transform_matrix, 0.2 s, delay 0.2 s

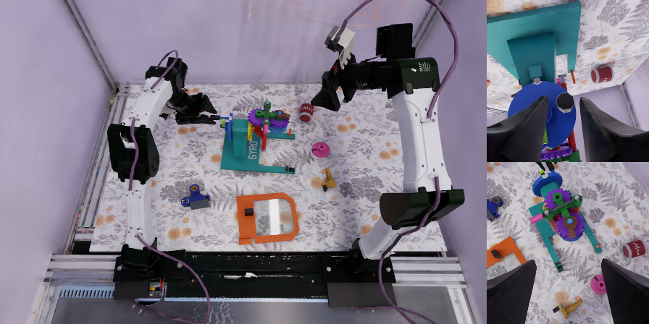R 359 -165 387, 44 75 -49, 87 -50 1, 69. L 466 140 150, 16 -40 -90, 98 -8 20, 32. Camera -194 15 965, 51 2 -86, 1 -100 -1
right matrix: 0.243 0.865 0.438 0.359 0.429 -0.501 0.752 -0.165 0.870 0.005 -0.493 0.387; gripper: 0.069
left matrix: 0.155 0.976 0.155 0.466 0.912 -0.081 -0.402 0.140 -0.380 0.204 -0.902 0.150; gripper: 0.032

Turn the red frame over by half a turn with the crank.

right matrix: 0.243 0.866 0.437 0.359 0.431 -0.500 0.751 -0.165 0.869 0.006 -0.495 0.387; gripper: 0.070
left matrix: 0.154 0.975 0.160 0.467 0.913 -0.078 -0.401 0.140 -0.379 0.208 -0.902 0.148; gripper: 0.000
